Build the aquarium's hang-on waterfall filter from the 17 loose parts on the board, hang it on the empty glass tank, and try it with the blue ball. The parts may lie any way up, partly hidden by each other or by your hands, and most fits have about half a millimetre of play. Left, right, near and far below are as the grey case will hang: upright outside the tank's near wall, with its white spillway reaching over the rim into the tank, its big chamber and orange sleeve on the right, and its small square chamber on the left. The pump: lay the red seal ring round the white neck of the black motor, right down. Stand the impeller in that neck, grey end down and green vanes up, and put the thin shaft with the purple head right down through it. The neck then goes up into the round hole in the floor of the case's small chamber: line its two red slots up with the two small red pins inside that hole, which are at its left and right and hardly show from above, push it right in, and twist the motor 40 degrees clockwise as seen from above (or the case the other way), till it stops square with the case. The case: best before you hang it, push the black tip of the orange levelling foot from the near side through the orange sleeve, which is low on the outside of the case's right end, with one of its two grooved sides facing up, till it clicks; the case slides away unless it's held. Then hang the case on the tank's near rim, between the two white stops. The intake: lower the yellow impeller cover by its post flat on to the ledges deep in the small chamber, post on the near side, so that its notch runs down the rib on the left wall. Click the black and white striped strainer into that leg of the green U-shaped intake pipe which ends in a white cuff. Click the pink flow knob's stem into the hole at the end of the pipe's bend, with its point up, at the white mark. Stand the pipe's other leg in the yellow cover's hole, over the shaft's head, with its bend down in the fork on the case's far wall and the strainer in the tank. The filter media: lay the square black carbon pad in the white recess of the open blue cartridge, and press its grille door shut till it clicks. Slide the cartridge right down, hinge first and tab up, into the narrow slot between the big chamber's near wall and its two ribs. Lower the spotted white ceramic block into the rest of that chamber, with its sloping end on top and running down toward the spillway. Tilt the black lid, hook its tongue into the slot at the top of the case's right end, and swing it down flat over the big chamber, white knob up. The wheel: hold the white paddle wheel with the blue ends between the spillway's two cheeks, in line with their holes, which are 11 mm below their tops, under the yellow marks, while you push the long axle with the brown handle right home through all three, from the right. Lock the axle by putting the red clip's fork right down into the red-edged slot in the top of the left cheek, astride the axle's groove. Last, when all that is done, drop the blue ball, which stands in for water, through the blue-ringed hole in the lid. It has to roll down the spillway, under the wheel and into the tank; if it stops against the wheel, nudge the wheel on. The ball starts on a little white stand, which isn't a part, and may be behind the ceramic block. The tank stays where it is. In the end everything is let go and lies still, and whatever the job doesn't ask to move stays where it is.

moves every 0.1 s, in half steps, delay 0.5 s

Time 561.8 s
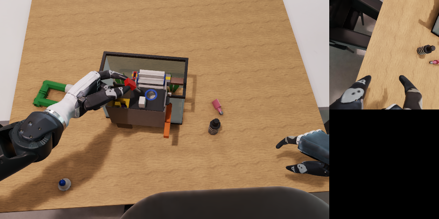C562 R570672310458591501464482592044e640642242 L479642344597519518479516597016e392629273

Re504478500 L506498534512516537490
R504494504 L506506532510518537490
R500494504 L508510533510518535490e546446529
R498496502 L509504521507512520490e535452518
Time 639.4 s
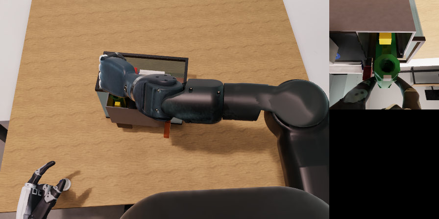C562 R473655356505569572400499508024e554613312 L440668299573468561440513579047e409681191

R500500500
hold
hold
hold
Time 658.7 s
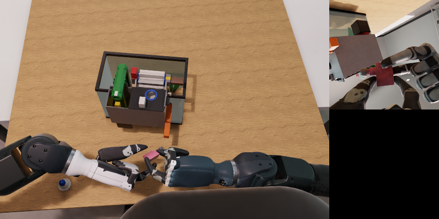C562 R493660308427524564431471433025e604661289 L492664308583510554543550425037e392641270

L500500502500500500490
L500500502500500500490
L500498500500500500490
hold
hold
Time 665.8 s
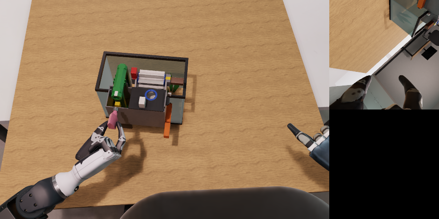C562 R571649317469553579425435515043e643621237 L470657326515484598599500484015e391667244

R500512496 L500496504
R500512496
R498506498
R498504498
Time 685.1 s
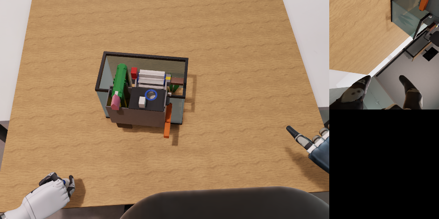C562 R571651317469554578425435515045e643624236 L432698304495557582600500506030e378642220

L493510490
L493508492496500500500
L498504494
hold
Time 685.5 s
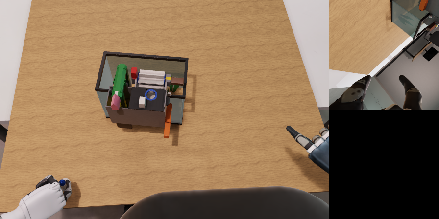C562 R571651317469554578425435515045e643624236 L430701302494561579600500507030e378641219

L502500496
L502498496
hold
L502498498
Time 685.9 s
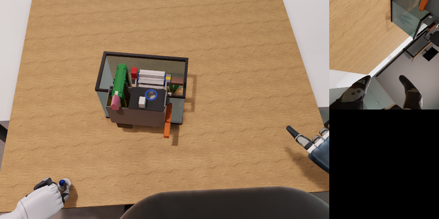C562 R571651317469554578425435515045e643624236 L428703301494564577600501507030e378641219

hold
L504498498
L504498498
L504498498
L504498498
L504498498
L504498498
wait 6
L502510508
L501520514
L503522518
L503514516
L503512514
L501512510
L499512510
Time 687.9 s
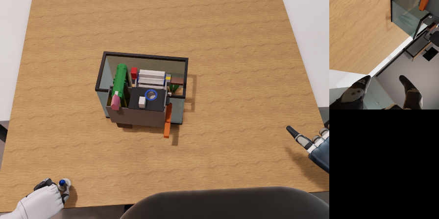C562 R571651317469554578425435515045e643624236 L428704301494565576600500507030e378641219

L499512510
L499514512
L502510508
L502504504
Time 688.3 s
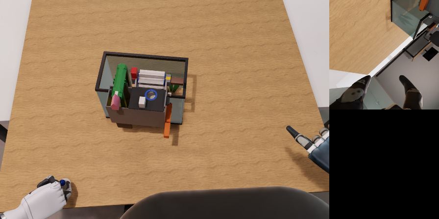C562 R571651317469554578425435515045e643624236 L428708303494565576600500508030e379645221

hold
hold
hold
L500500502500502502468
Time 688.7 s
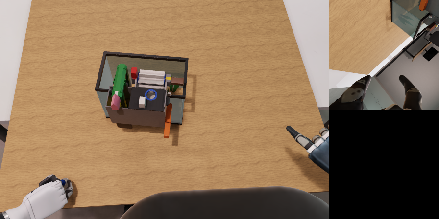C562 R571651317469554578425435515045e643624236 L428710304494565576600500508030e380648221

L500500502500502502468
L498500502500500502489
L498500502500500502489
L498498502500500500489
L498474502
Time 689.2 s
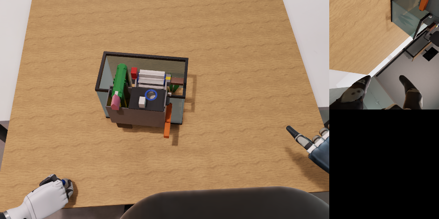C562 R571651317469554578425435515045e643624236 L428710305494565576600500507023e380648222

L498450504
L496436506
L494436506
L494462504
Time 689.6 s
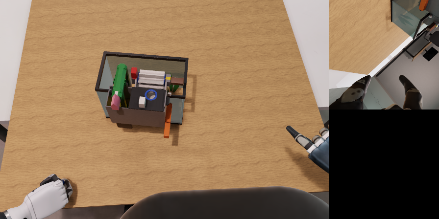C562 R571651317469554578425435515045e643624236 L428710305495565576600500507016e379648222

L494486502
L496498502
hold
hold
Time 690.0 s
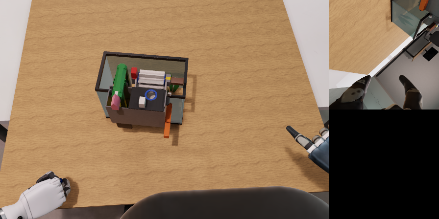C562 R571651317469554578425435515045e643624236 L429701304496565576600499506016e378642222

hold
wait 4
L524460503502506502490
L548420507500512502490
L565394516504518500490
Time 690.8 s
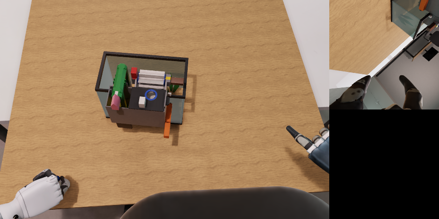C562 R571651317469554578425435515045e643624236 L429699305495565576600500506016e377639222

L565390524508520502490
L573396526506522502490e500456560
L576396531508522500490e504458572
L578394539510522503490
L581394545510522503490
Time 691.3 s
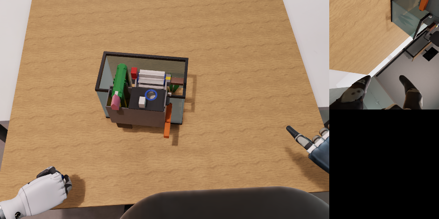C562 R571651317469554578425435515045e643624236 L434691304499567574600500502016e377635225

L591398548510524499490
L591402550510526501490
L593406558510528503490
L598406564510530501490
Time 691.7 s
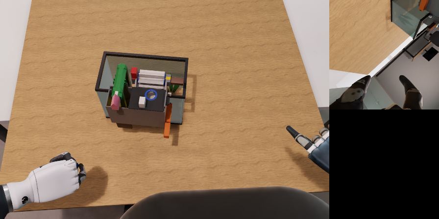C562 R571651317469554578425435515045e643624236 L448674307508568573599500489016e377628236

L590420564510528501490
L575438559510524501490
L563456552506522500490
L540474534504514502490e543452543
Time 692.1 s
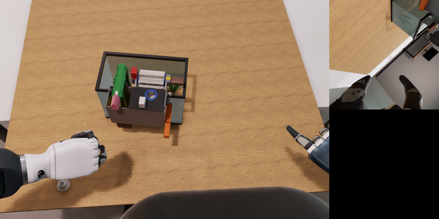C562 R571651317469554578425435515045e643624236 L463660315518568571597500476016e382620253

L538486540504514502490e545462543
L539488552502520502490
L546490567504522502490
L534496542502514502490
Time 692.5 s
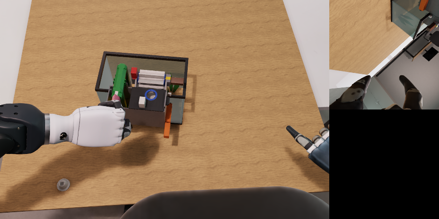C562 R571651317469554578425435515045e643624236 L478648326530566569592500460016e392608270

L526510538500512502490
L522516541500514502490e552484537
L521520545500512502490e558482538
L520512537502510502490
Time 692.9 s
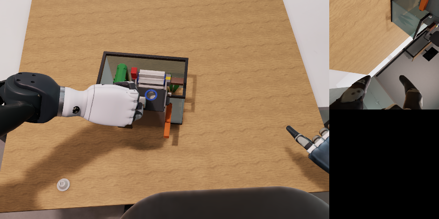C562 R571651317469554578425435515045e643624236 L485645335537566565587501450016e401602279

L515504525502508502490
L509514513
L504520504e520486507
L502522500e518480505
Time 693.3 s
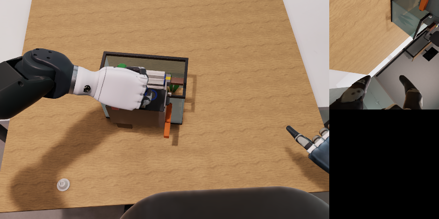C562 R571651317469554578425435515045e643624236 L489647343543567561582500443016e410601287

L500518500
L506510500
L506512500
L502516500e512494505
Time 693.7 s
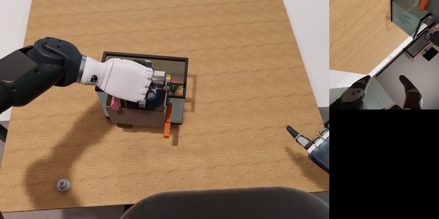C562 R571651317469554578425435515045e643624236 L491649348545566560580501440016e416600291

L500514500e512490503
L500506498
L506496500
L504496500
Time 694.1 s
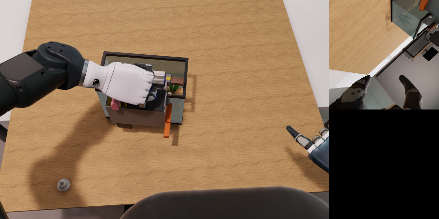C562 R571651317469554578425435515045e643624236 L491652348544567560580502439016e418599292

L504498498
hold
hold
hold
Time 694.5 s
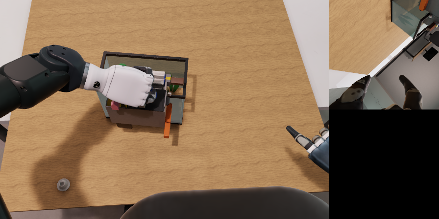C562 R571651317469554578425435515045e643624236 L491655348544567560580502440016e420598293

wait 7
L500506498502500498490
L502510498
L498514498
L496518500
L498520500
L496518502e508500504
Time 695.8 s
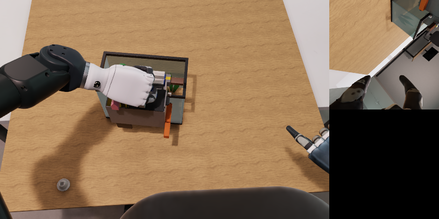C562 R571651317469554578425435515045e643624236 L492654348545566560579502439016e420598293

L496520502e508500504
L498520500500502502490
L500512500
L498510500
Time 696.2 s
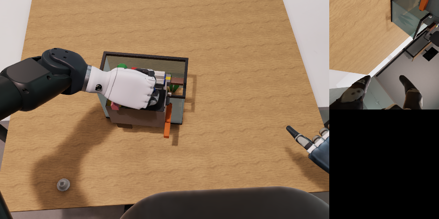C562 R571651317469554578425435515045e643624236 L493656347546565560579501438016e420599293

L496506500
L498504502
L498504502
L496504500
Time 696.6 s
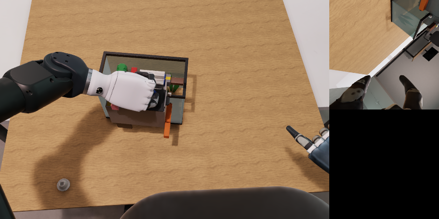C562 R571651317469554578425435515045e643624236 L493659347546565560579501438016e421599294

L496506500
L496504502
L496504502
L496506500
L496506500
L496504500
L496504502
L496504502
L496506500
L496506500
L496504502
L496504502
L496504500
L496506500
L496504502
L496504502
L496506500
L496506500
L496504502
L496504502
L494506502
L492506500
L492508500
L492508500
L492506500
L492506502
L494506502
L496506500
L496504502
L494504502
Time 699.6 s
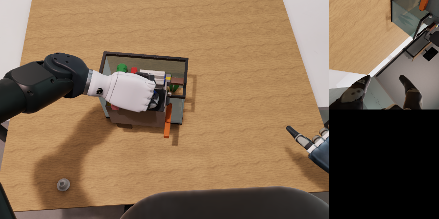C562 R571651317469554578425435515045e643624236 L492659347546565560579501438016e421600294

L494504502
L496504500
L496504500
L494504502
L494504502
L494504502
L494504502
L494504502
L496504502
L496504502
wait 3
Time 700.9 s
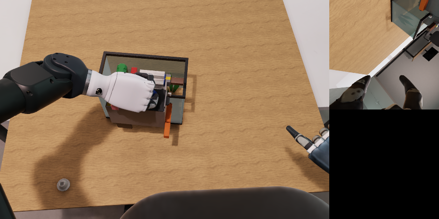C562 R571651317469554578425435515045e643624236 L492659347547565560578501438016e420600294

hold
hold
L500502500502500500525
L500502500502500500525
L500500500500500500516
L500500500500498500506
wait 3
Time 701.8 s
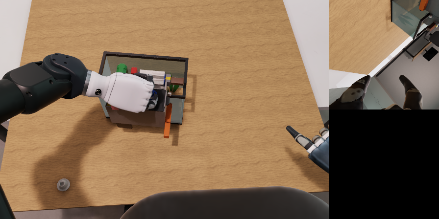C562 R571651317469554578425435515045e643624236 L492660347547565560578501438023e420600294

hold
hold
hold
hold
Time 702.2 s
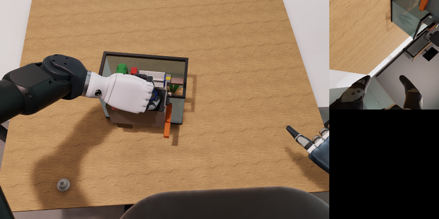C562 R571651317469554578425435515046e643624236 L492660347546565560578502438031e420600293

hold
L502458500
L504416502498500498500
L483414487496490494506
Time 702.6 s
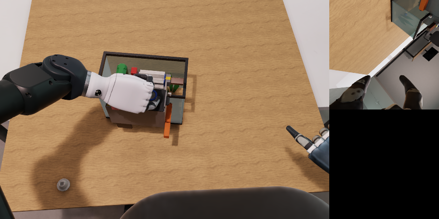C562 R571651317469554578425435515046e643624236 L492660347546565560578502438031e420600293

L462438470493480492506
L452468467492480496500e457456451
L446478465490478495506e457460447
L444476461490474493506
L454478467494480492505
